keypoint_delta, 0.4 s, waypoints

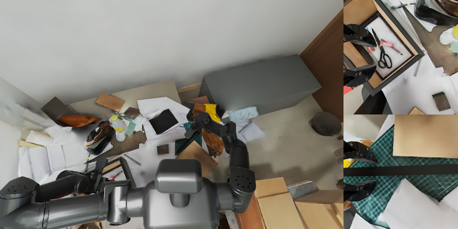R 182 1374 448, 0 100 1, -72 0 69, 43. L -402 1136 58, 2 100 8, 97 0 -23, 46. Camera 1394, -1 91 41, 100 1 0

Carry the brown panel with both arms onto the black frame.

R511473491494503502483498503 L500500500504500499496500501
